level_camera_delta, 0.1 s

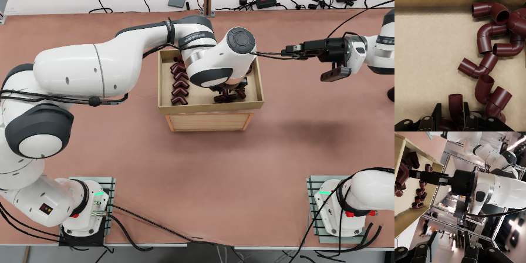R 275 645 487, -100 0 -1, 0 -94 -35, 40. L 86 795 428, -1 99 17, 100 0 6, 35. Camera 1047, -2 95 32, 100 2 0

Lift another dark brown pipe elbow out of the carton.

R500500500500500500501 L504518507502499500499
